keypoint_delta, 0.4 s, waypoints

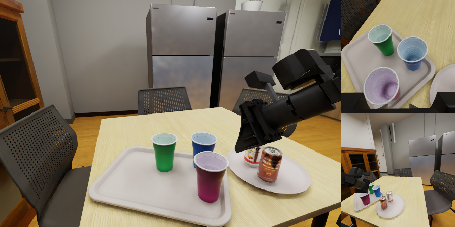R 184 219 370, -56 63 54, 77 18 61, 35. Camera 385, 0 32 95, 100 0 0

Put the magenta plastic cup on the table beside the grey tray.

R470508524504501504497499498
